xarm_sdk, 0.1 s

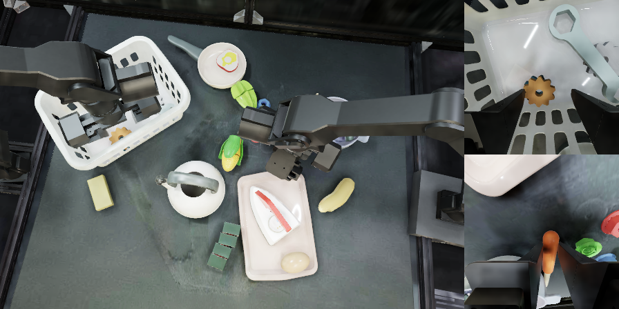R 126 -133 18, 29 -13 -95, 42 91 1, 16. L 105 246 52, 3 7 -100, 54 -84 -4, 62. Camera -115 -6 712, 27 1 -96, 10 -100 2
right.set_servo_cartesian([125.9, -133.4, 18.3, 179.7, 18.2, 155.4])
right.set_gripper_position(161)
left.set_servo_cartesian([105.0, 246.3, 52.3, -177.5, -3.4, 32.6])
left.set_gripper_position(609)

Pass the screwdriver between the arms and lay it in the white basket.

right.set_servo_cartesian([125.9, -133.3, 18.1, 179.7, 18.2, 155.3])
right.set_gripper_position(0)
left.set_servo_cartesian([113.1, 243.0, 61.0, -183.9, -7.1, 27.1])
left.set_gripper_position(613)
